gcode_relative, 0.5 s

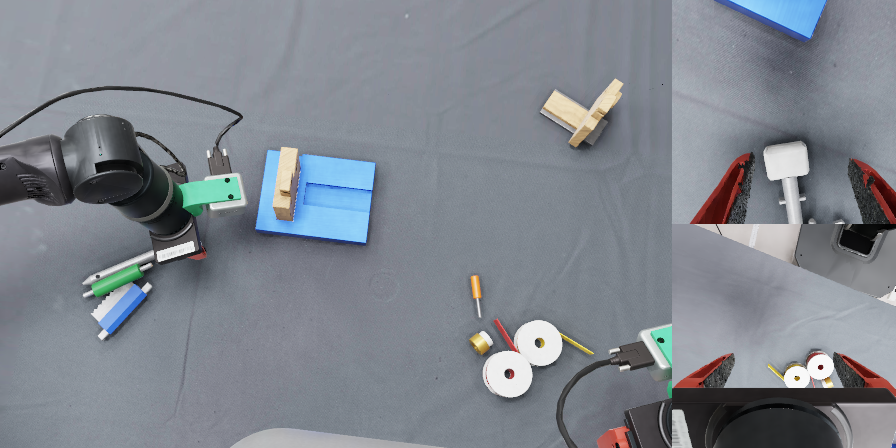R 194 -266 194, -11 1 -99, -32 95 4, 98. L 379 230 54, -5 -18 -98, -94 -33 11, 51. Camera 206 41 921, 22 2 -97, 9 -100 0

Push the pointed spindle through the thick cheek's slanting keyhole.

T2 G91 G1 X-6.8 Y7.2 Z-2.2 A2.2 B-0.9 C3.4 S49.9
